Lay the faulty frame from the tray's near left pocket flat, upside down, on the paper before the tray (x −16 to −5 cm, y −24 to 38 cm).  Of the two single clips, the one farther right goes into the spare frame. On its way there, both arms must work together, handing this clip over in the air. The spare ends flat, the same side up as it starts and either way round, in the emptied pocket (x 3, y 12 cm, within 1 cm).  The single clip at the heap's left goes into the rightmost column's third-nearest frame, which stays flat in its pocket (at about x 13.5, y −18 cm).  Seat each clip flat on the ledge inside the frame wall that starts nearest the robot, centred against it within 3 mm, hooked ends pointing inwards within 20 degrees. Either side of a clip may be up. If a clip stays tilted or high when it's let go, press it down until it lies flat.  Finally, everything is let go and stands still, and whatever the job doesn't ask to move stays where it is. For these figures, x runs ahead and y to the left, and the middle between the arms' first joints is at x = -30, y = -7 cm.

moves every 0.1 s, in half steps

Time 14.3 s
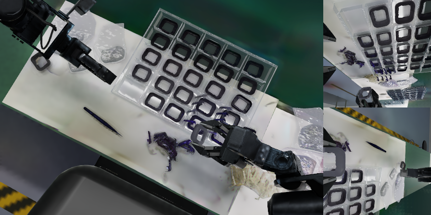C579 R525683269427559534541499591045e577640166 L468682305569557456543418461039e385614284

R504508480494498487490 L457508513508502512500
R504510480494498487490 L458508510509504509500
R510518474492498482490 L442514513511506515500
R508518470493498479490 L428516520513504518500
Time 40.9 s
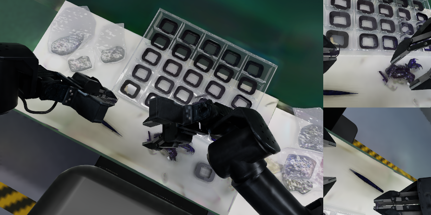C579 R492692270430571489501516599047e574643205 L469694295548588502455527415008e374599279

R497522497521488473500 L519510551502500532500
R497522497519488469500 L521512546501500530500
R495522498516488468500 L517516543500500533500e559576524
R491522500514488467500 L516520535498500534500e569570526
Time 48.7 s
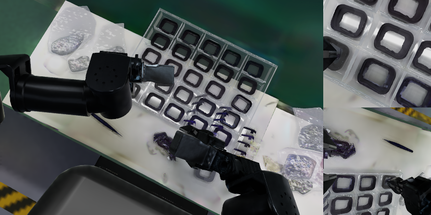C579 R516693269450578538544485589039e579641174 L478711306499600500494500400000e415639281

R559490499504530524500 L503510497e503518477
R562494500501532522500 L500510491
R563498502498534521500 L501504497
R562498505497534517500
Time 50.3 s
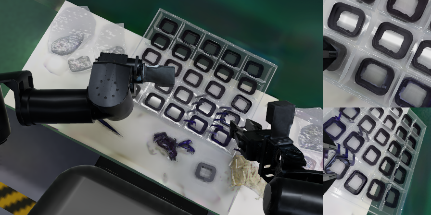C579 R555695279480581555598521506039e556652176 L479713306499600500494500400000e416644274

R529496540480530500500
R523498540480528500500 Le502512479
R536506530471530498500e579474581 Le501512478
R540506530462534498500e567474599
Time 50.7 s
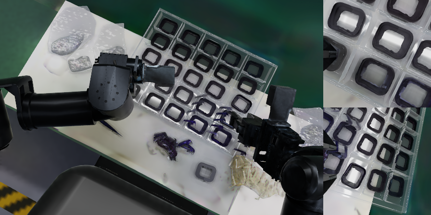C579 R556697284487587547597521489039e559652188 L479713306499600500494500400000e416645271

R543504536457540498500e540476616
R542504538453542497500e515476625
R533506540451542498500e507474626
R524508538453536499500e507470616
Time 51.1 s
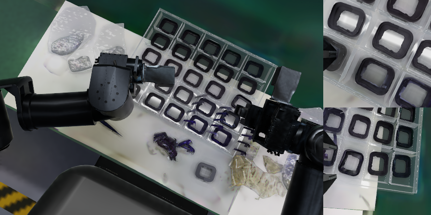C579 R561700288496596528593514465039e562649202 L479713306499600500494500400000e416646271

R515510533458530499500e511468596 Le501508484
R506508528471520500500e515472566 Le501508484
R504502518488506499500
R505502511493504499500
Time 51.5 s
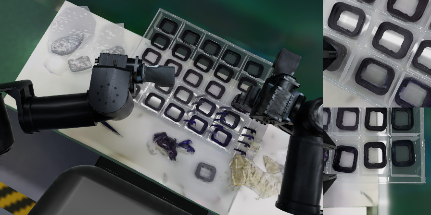C579 R562703292498599511588507452039e564644214 L479713305499600500494499400000e417646270

R504504509490506498500
R501504511490506498500e529480515
R506504508489506496500
R508504507489506496500
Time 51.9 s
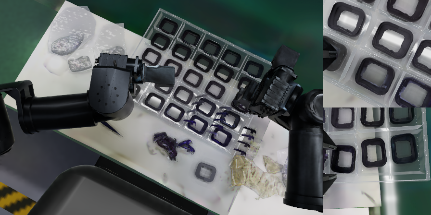C579 R562704293498600503585503447039e567641217 L479713305499600500494500400000e417647269

R506504508492506497500
R508500507 Le501506488
R504498505 Le501506488
R502496504
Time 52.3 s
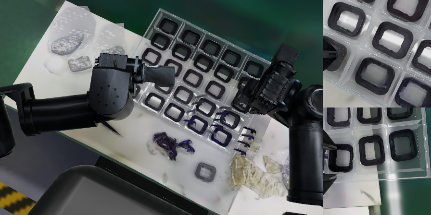C579 R562705293499600500583501445039e569640219 L479713305499600500494499400000e417647268

R502496504
R502496504
R503496503
R502498504
R501498502
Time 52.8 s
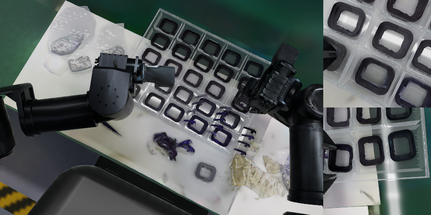C579 R563705293500600500584500445039e569640220 L479713305499600500494500400000e417647268

hold
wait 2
R498510505 L500502500
R498518510
R497514508500498500500 L500502500
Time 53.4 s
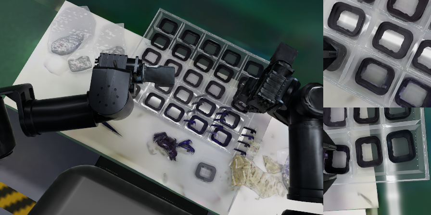C579 R562707295500600501584501445039e569639221 L479713305499600499494499400000e417647268

R498512505e523484507
R499512503e527482505
R510512498
R503510501
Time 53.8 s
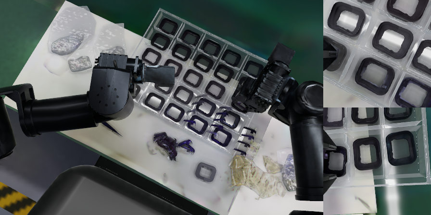C579 R562709295500600501584501446039e572637221 L479713305499600499494499400000e417647268

R502510499
R500510500e513488505
R500510500e516486506 Le501504488
R506504499 Le501504488
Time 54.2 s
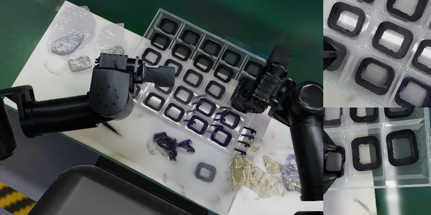C579 R562711295500600501584501446039e574636221 L479713305499600500494500400000e417648267

hold
hold
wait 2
L499502498500506500500
R498500501 L499502498500512500500
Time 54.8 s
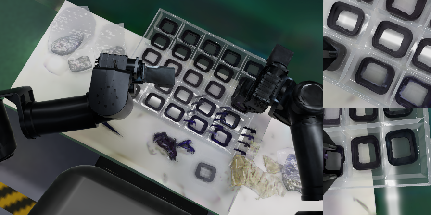C579 R562711295500600501584501446039e574635222 L479713305499600500491499400000e417648266

L499502498500518500500
L499502498500522500500
Re513488505 L497502499500524500500
Re515486504 L497502497501526502500
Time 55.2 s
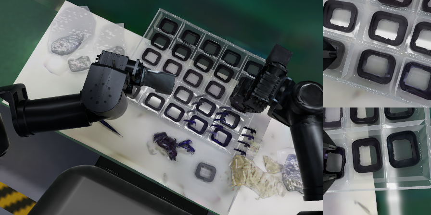C579 R561711295499600501584501446039e575635222 L479713305499600499475499403000e413646268

R509500500 L497502497503526501500
L497502497500526500500
R498500501500500500514 L497500497500526500500e477480522
L495500498501526502500e478480523
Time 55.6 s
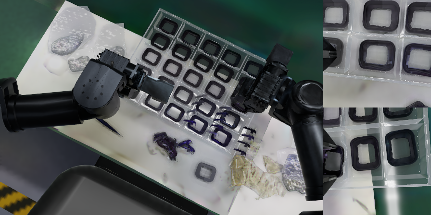C579 R562711295500600501584500446046e576634222 L479713305499600500457500409000e409644270

L495500498501526502500
R500500500500500500493e512488503 L497502499500522500500
R502500499500500500491e514488502 L497502499500518500500
R504500500499498498494 L496500500501516502500
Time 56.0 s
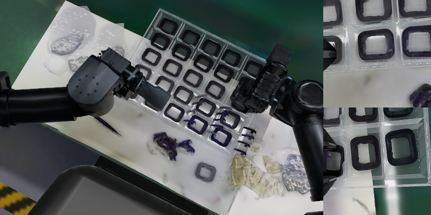C579 R562711295500600501584500446044e577633222 L479713304499600500444500417000e407641272

L496500500501508502500
hold
hold
hold
